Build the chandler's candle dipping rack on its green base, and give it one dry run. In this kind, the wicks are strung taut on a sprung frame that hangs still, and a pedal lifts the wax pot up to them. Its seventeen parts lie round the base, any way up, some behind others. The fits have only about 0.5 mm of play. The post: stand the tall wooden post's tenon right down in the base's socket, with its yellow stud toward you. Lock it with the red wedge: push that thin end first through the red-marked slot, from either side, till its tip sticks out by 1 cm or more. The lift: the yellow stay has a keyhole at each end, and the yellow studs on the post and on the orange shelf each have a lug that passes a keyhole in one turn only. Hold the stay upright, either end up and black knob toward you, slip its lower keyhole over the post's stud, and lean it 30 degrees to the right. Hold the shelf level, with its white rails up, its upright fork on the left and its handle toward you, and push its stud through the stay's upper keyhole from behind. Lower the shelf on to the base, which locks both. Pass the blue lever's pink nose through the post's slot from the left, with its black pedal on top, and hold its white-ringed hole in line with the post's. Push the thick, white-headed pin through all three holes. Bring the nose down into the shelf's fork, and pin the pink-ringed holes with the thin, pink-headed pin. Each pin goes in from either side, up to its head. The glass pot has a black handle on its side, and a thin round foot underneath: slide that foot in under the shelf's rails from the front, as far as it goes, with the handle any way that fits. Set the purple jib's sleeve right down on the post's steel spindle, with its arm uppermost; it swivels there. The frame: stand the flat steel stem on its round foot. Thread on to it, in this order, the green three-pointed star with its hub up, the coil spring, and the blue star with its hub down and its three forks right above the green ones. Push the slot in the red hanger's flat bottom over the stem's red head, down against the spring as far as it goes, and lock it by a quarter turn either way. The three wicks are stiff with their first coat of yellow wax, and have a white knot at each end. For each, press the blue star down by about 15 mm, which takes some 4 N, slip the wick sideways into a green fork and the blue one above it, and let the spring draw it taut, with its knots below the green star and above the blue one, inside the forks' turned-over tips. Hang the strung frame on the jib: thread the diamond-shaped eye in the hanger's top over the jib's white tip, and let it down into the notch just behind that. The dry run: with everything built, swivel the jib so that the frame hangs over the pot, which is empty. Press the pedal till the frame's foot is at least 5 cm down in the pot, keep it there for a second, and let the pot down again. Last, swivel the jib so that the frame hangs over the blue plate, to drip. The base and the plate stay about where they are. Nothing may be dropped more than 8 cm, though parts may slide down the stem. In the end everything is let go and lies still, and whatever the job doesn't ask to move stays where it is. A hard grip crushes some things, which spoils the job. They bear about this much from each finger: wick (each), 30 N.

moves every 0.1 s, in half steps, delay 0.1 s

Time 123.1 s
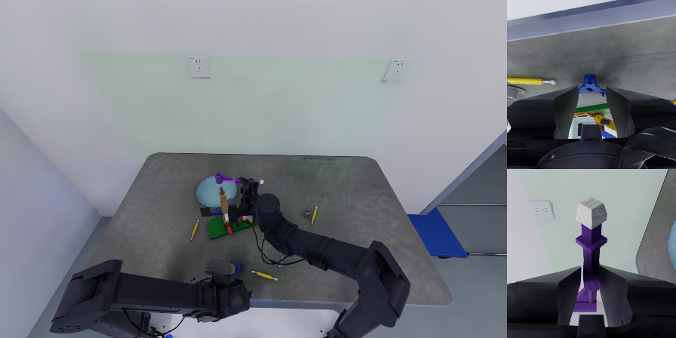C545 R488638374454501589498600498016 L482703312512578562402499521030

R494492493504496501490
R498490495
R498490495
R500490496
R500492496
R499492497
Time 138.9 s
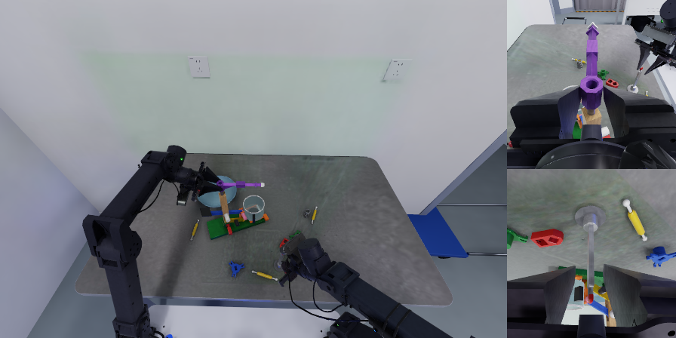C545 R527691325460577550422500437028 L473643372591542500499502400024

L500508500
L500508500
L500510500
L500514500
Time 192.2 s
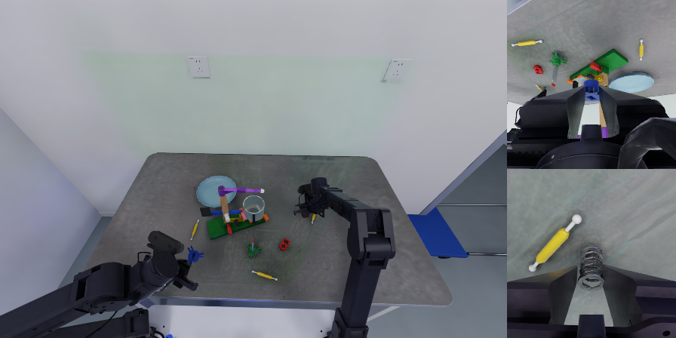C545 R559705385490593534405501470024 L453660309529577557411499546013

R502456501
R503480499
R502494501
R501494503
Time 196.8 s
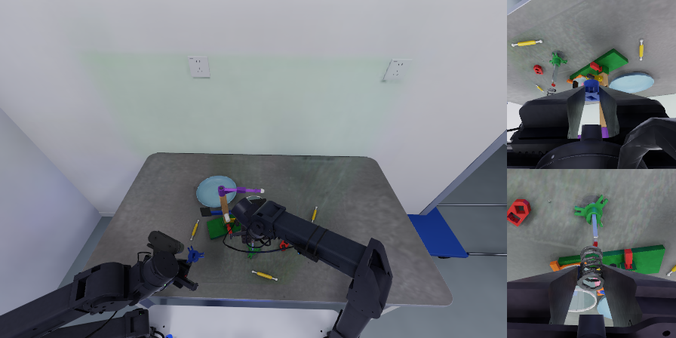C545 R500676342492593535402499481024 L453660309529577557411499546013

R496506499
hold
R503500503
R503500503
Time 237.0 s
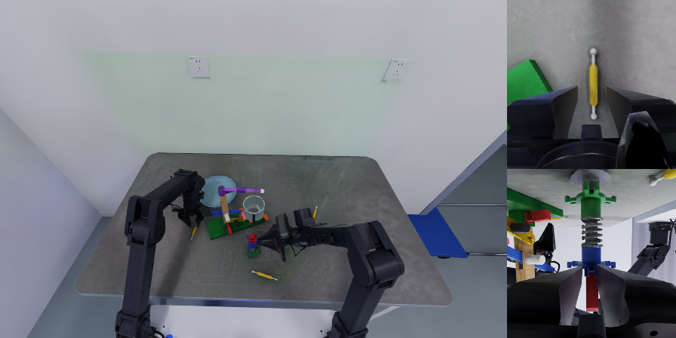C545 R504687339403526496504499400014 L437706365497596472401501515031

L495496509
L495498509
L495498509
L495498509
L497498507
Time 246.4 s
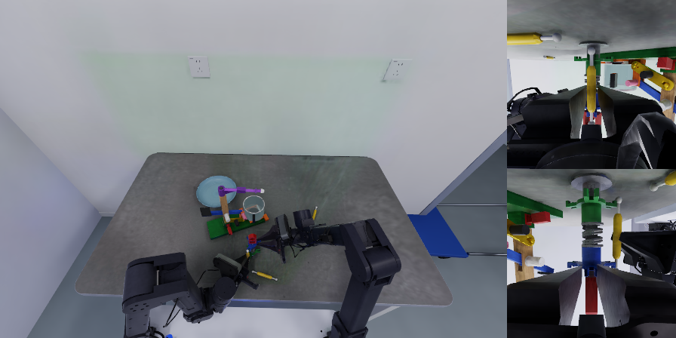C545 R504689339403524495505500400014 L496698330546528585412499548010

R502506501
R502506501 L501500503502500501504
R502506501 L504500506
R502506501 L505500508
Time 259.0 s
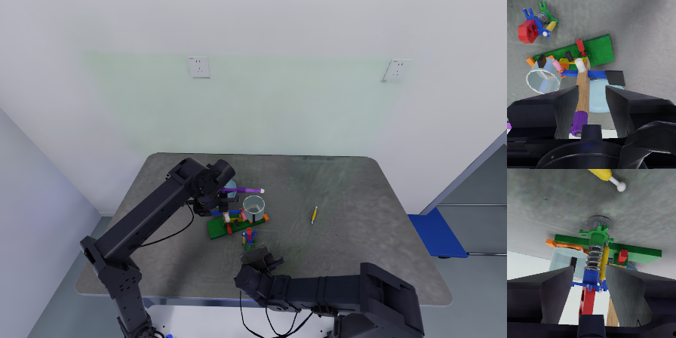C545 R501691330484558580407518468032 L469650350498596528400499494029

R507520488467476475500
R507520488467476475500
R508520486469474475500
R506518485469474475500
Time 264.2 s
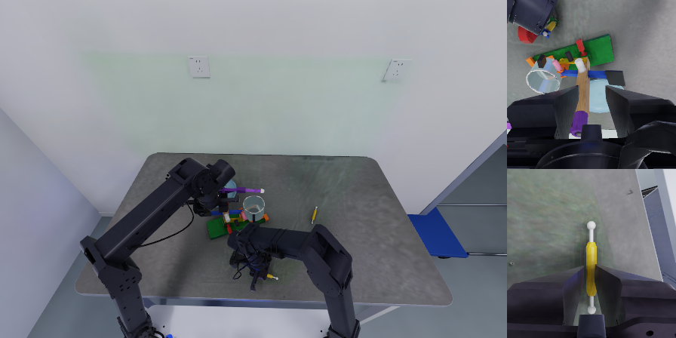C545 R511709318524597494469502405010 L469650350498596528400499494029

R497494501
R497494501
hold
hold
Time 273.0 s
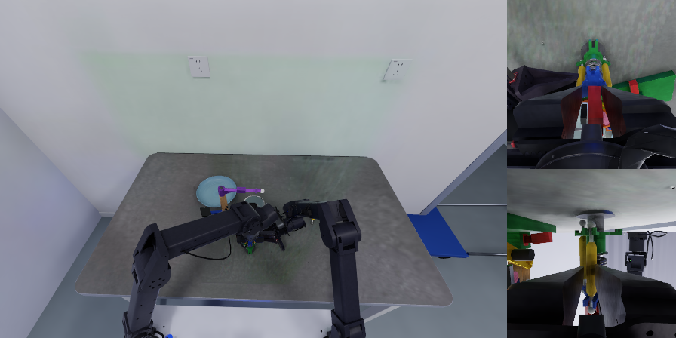C545 R501698347407524471529498404010 L499688344498596529400499498020

L501504498
L503504499
L503504499
L501504496
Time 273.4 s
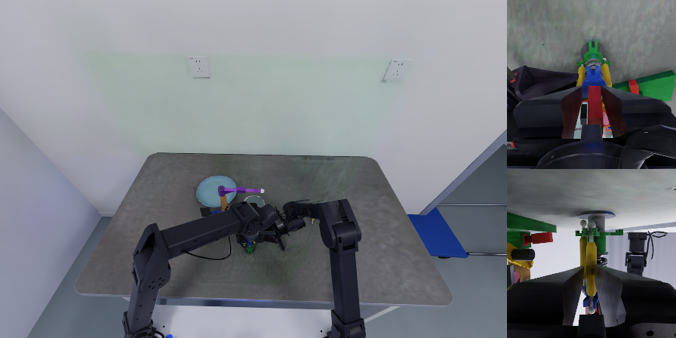C545 R501698347407524472529498404011 L499688344498596529400499498020

R500502500 L503498499
R503502499 L503494499
R503500499 L503492497
L503490497
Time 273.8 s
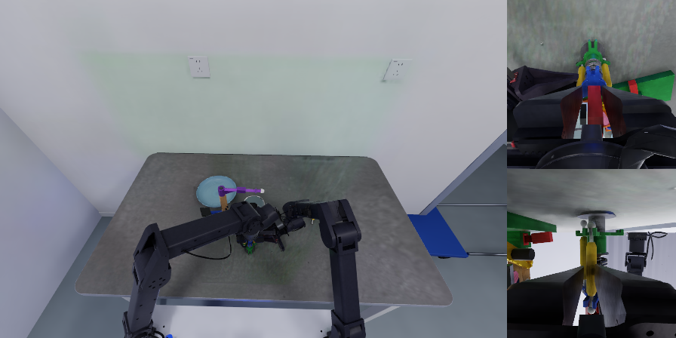C545 R501698347407524472529499404011 L499688344498596529400498498020

R503498499 L503490499
R504498500 L503490499
R504496501 L503488499
R504496501 L503484499
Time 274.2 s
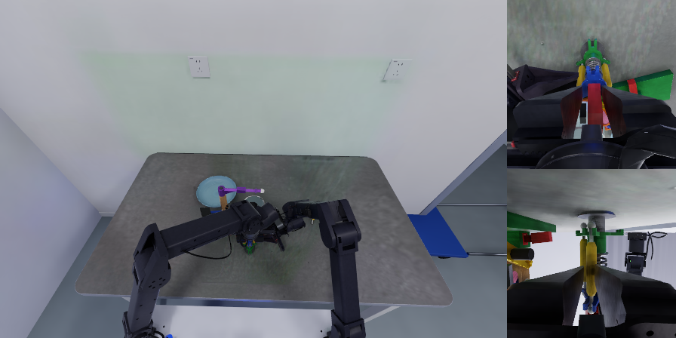C545 R501698347407524471529499404011 L499687344498596529400498498020

R504494501 L503482499
R504494501 L503482499
R504496501 L503486499
R504498501 L503488499
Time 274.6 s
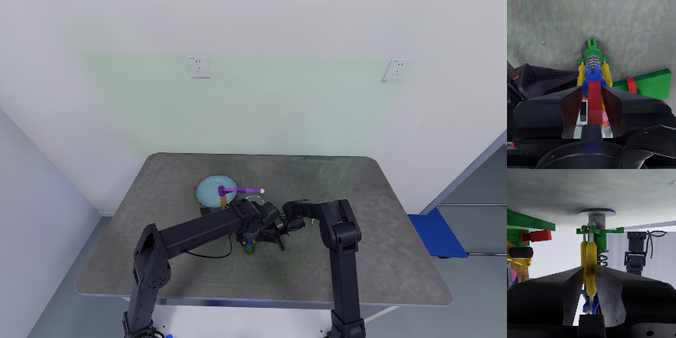C545 R501697347407524471529499404011 L499685343497596528400498499021

R505498504 L504488501
R505498504 L504488501
R505498504 L504488501
R505498504 L504490501
R505500504 L504492501
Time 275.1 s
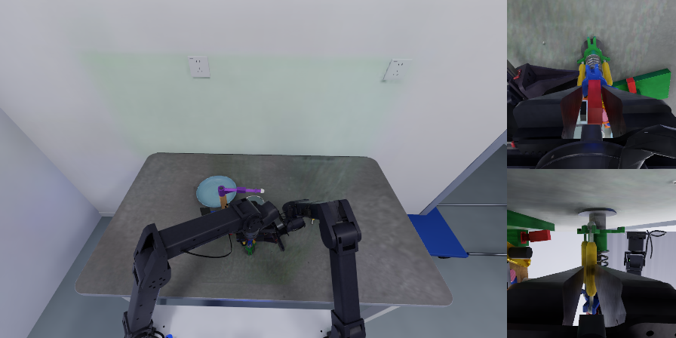C545 R501697347407524471530498404011 L499685343498596528400498499021

R503500503 L502494501
L500494500
hold
hold
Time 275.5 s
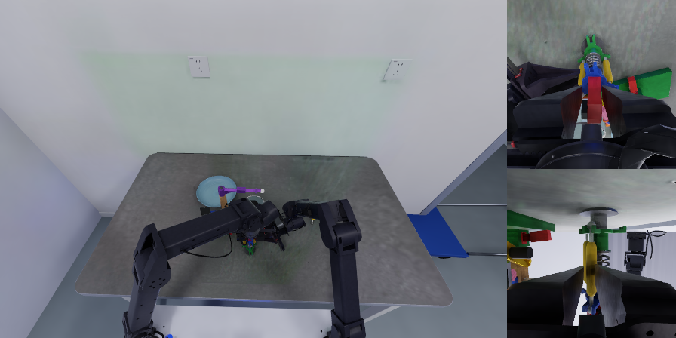C545 R501697347407524471529498404011 L499684344498596528400499499021

hold
hold
hold
R500500500500500500508
R500500500500500500508
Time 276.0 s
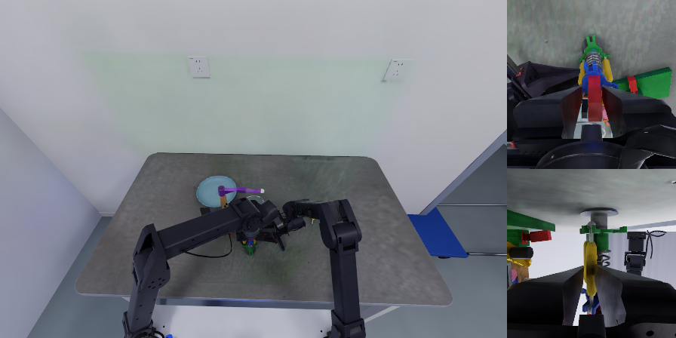C545 R501697347407524471529498404011 L499684344499596528400499499021

R500500500500500500506
hold
R504500501
R506500502
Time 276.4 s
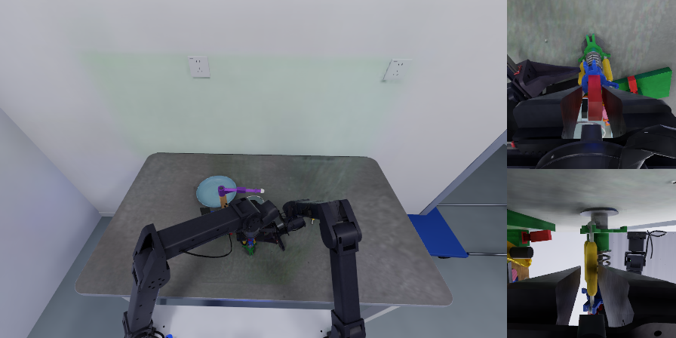C545 R501697347407524471529498404017 L499684344499596528400499499021

R529500515498502499500
R550502527497502497500
R556500528487514489500
R547498518479522481500
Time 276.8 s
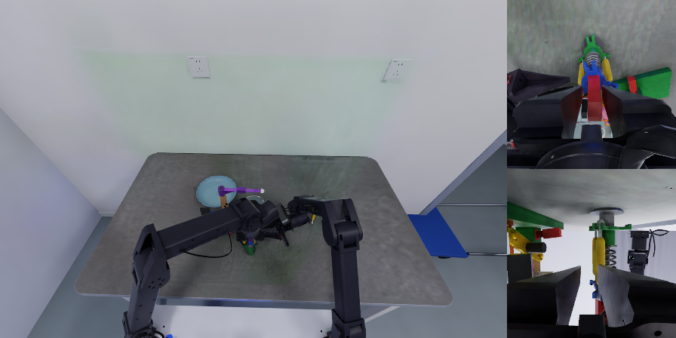C545 R507696352407524474526497403017 L499684344498596528400499499021

R537496516476526478500
R535498522475530476500
R538502523473532475527
R538504525475532476527
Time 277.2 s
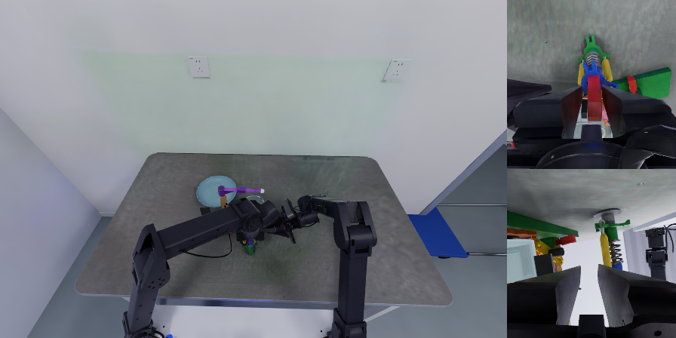C545 R514694355407533486509483402022 L499684344498596528400499499021

R538506523475534476516
R538506523473534475500
R539506526474534477500
R540506524474534477500
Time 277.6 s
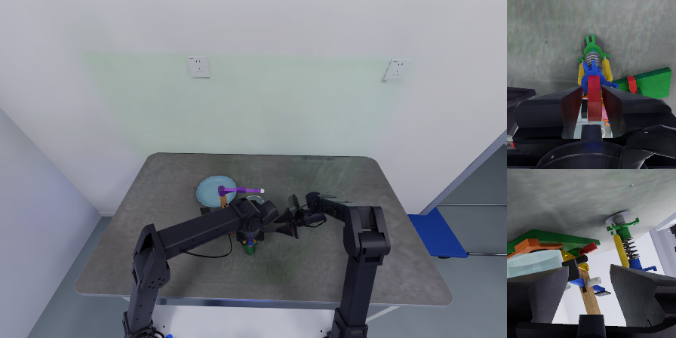C545 R521694360411546498486469406043 L499684344498596528400499499021

R540508524475534476500
R540508524475532476500
R542510524475532476500
R542508524477534476500
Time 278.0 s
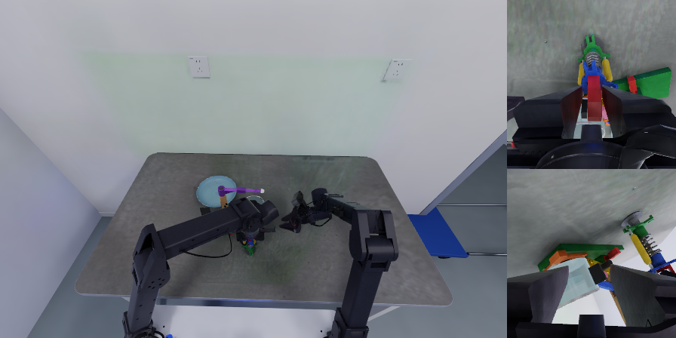C545 R528694363418557506466459415043 L499684344498596528400499499021

R542506524477534476500
R541506526477534476500
R544508525477534476500
R542510524477534476500
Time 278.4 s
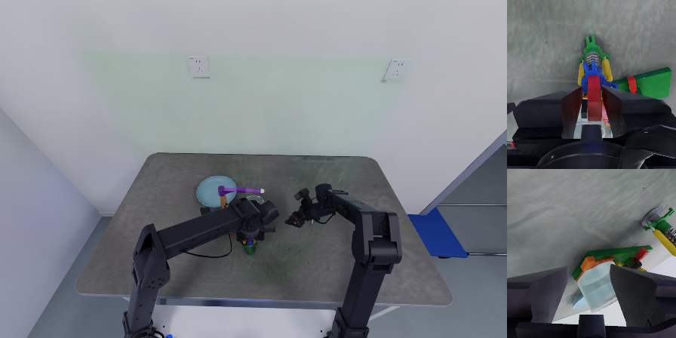C545 R536695368431571512441454433043 L499684344498596528400499499021

R542510524477534476500
R542512524477534476500
R545514521475534476500
R545516521475534476500
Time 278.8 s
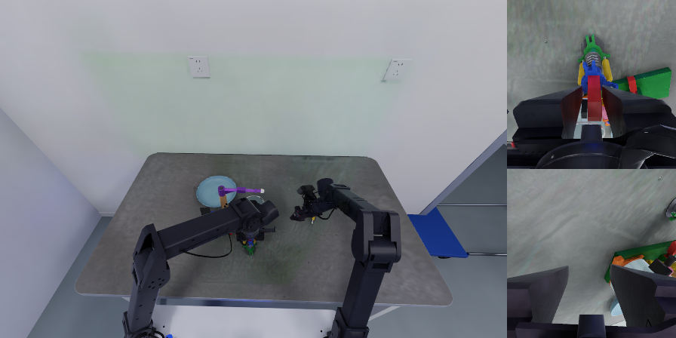C545 R542696372442581514425455451043 L499684344498596528400499499021

R545516521475534476500
R543518521475536476500
R545518521477536476500
R545518521477534476500
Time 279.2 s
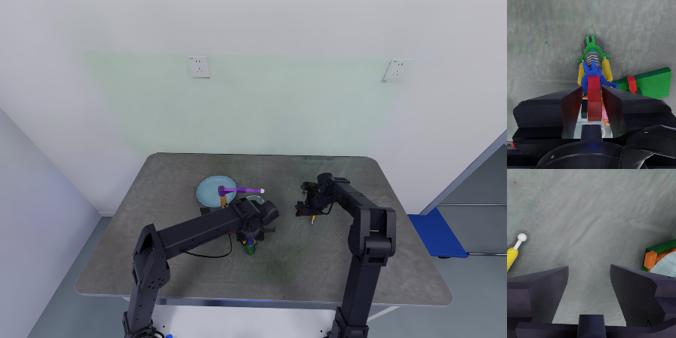C545 R550698376457590511412461473043 L499684344498596528400499499021

R545518521476534474500
R544520519476534474500
R545520517476534474500
R545522517475534476500
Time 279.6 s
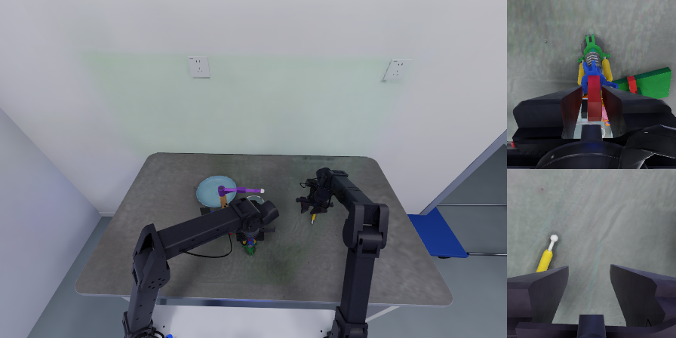C545 R557701381473596505404473497043 L499684344498596528400499499021

R544522514477532476500
R539520510480528480500
R533518508484524481500
R528516506487520484500
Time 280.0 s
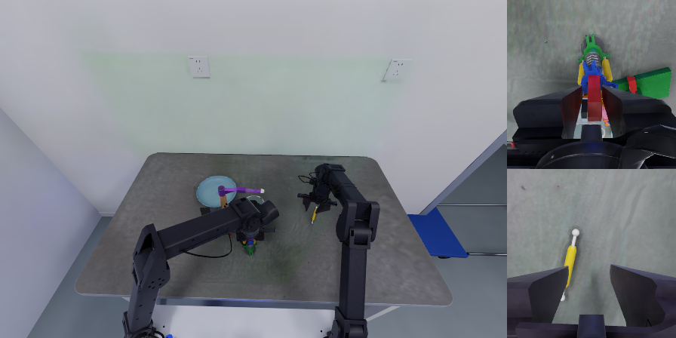C545 R564704384485599496403486518043 L499684344498596528400499499021

R522516504488516487500
R519514505489512489500
R519514505492512488500
R520514503490512488500
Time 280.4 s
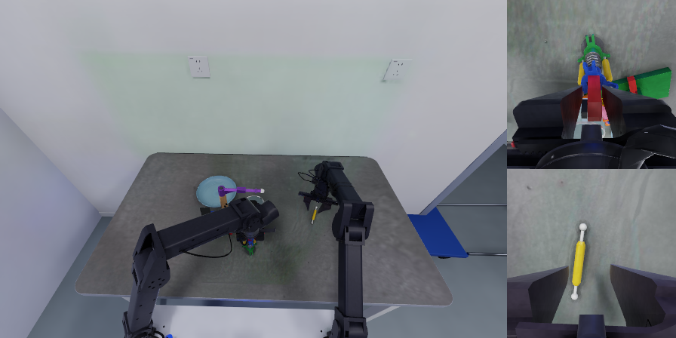C545 R568705386491599490404494529043 L499684344498596528400499499021

R520514503492512488500
R513512499493508491500
R509510499496504494500
R506508500
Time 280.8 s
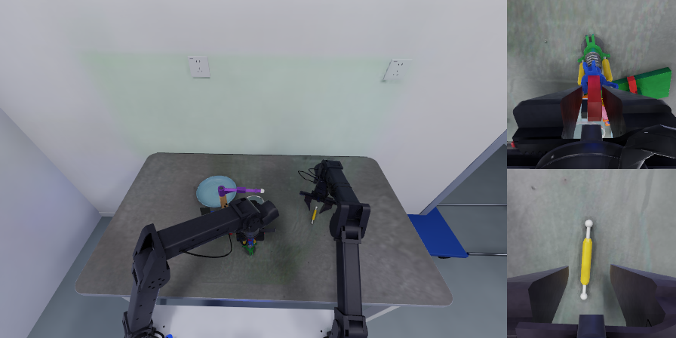C545 R570707387494599486406499534043 L499684344498596528400499499021

R506508500
R506508500
R506508500
R504506500
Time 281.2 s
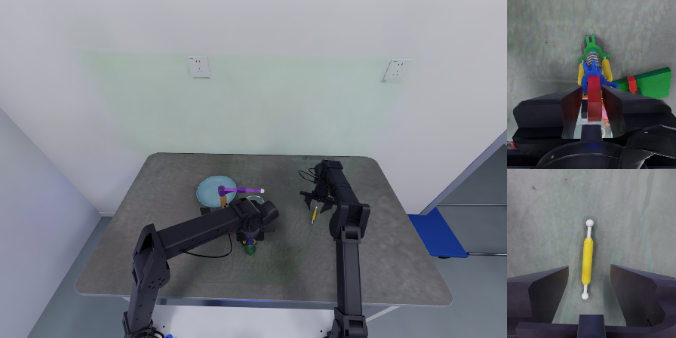C545 R570707387495599486406500535043 L499684344498596528400499499021

R504504501
hold
hold
hold
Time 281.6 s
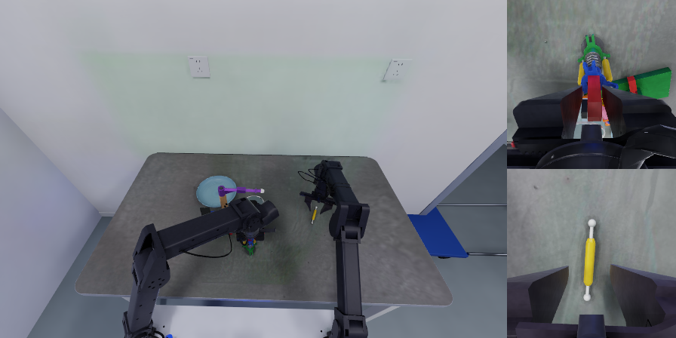C545 R571708386496599485406501535043 L499684344498596528400499499021

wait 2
R499514497
R500530496
R499524497
R499510502
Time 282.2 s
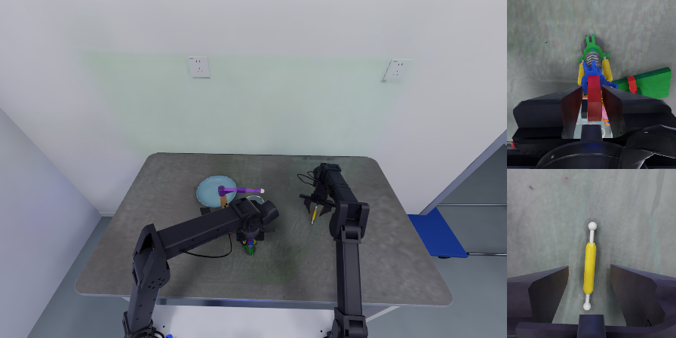C545 R570712385496599484406502535043 L499684344498596528400499499021

R499506502
hold
hold
R500498500500500500464
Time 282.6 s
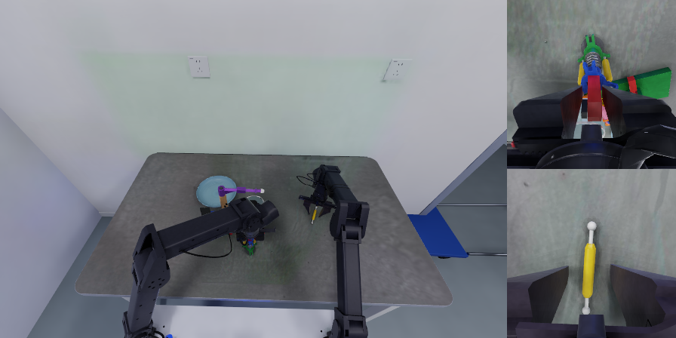C545 R570713386496599485406502535043 L499684344498596528400499499021

R500498500500500500464
R500498500500500500477
hold
hold
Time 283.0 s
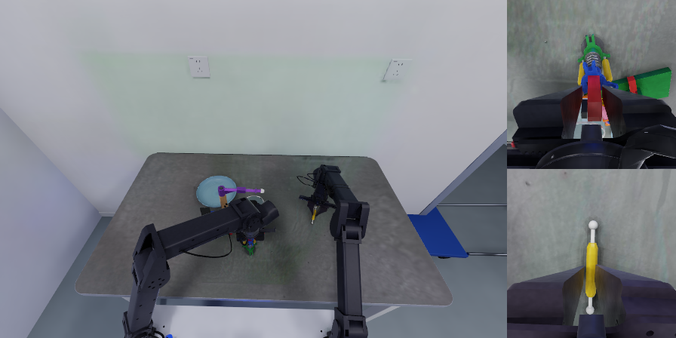C545 R571713386497599485406502535010 L499684344498596528400499499021

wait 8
R497480486
R494460472
R494466481
R496484494
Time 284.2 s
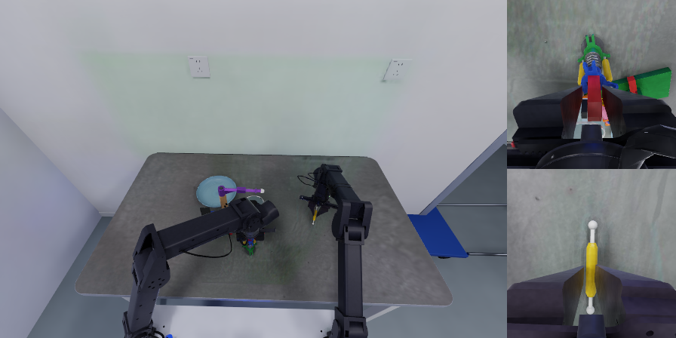C545 R570709383497599485406502535010 L499684344498596528400499499021

R500504496
R499504497
hold
hold
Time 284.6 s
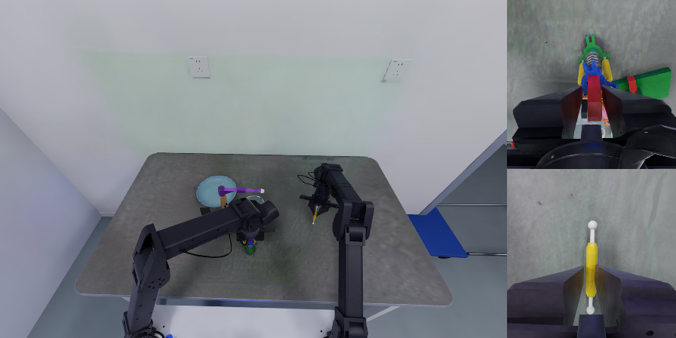C545 R570708382497599485406502535010 L499684344498596528400499499021

hold
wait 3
R509490478515496499500
R516478453529492496500
R510468452543490495500
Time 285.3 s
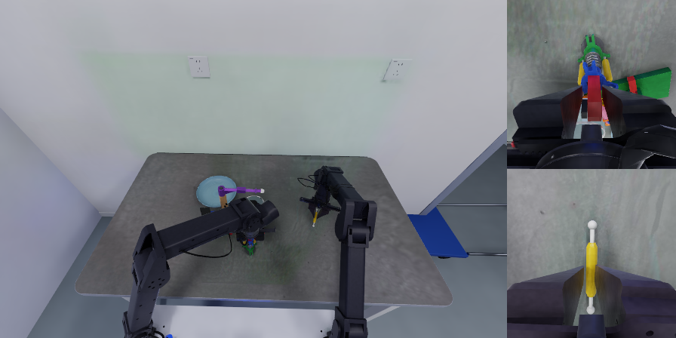C545 R570708377497599487406501534010 L499684344498596528400499499021

R503470463550490493500
R490480464548488492500
R481478465548488492500
R472478468550488493500
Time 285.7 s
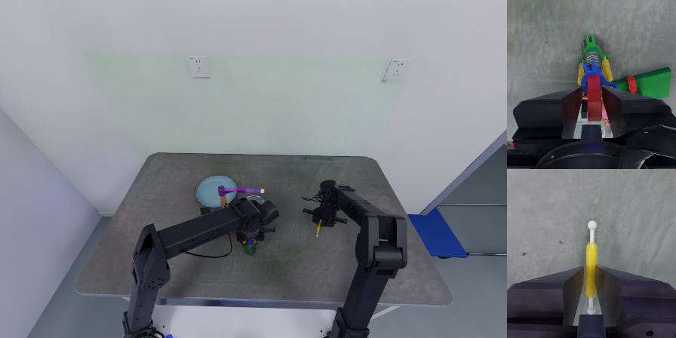C545 R569703366500599514404496528010 L499684344498596528400499499021

R467478468550488493500
R460478470548488492500 L499500497501490498500
R456478470547490494500 L498500495498482499500
R450480473547492494500 L496500494500476500500
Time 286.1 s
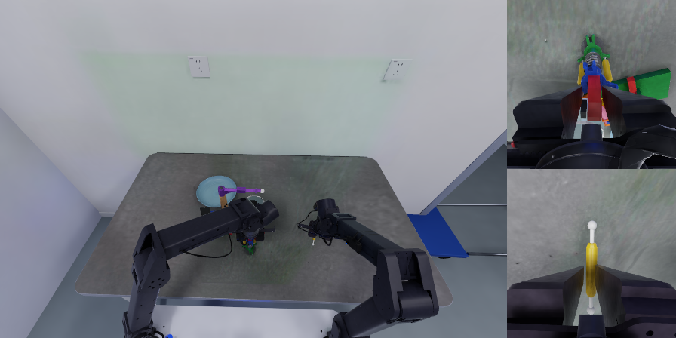C545 R562700356501592540402493518010 L499684343498596528400499496021

R447480476546492496500 L496500494500474500500
R446480479544494495500 L495504496499484502494
R443478481544496497500 L497502501501492503494
R441480480542496497500 L497502501
